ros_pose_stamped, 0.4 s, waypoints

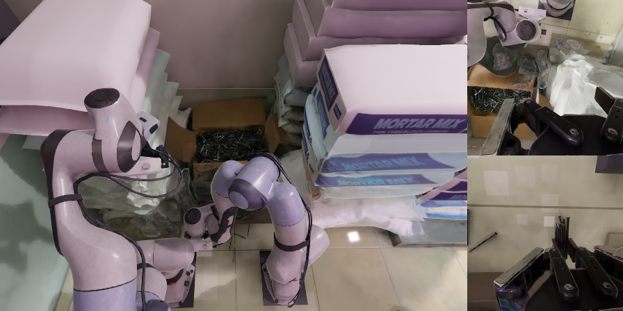R 160 155 57, -1 3 -100, -5 100 3, 21. L 231 260 679, 8 1 -100, -17 99 0, 88. Camera -176 0 1379, 54 -3 -84, -2 -100 2
right_pose: {position: {x: 0.1602, y: 0.1553, z: 0.0572}, orientation: {x: 0.027, y: -0.999, z: -0.016, w: 0.004}}
right_gripper: {position: 0.0207}
left_pose: {position: {x: 0.2311, y: 0.2603, z: 0.6791}, orientation: {x: -0.086, y: 0.995, z: 0.003, w: 0.041}}
left_gripper: {position: 0.0878}

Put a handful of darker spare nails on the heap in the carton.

right_pose: {position: {x: 0.1628, y: 0.1320, z: 0.0973}, orientation: {x: 0.035, y: -0.999, z: -0.002, w: -0.014}}
right_gripper: {position: 0.0002}
left_pose: {position: {x: 0.2311, y: 0.2602, z: 0.6790}, orientation: {x: -0.086, y: 0.995, z: 0.003, w: 0.039}}
left_gripper: {position: 0.0879}
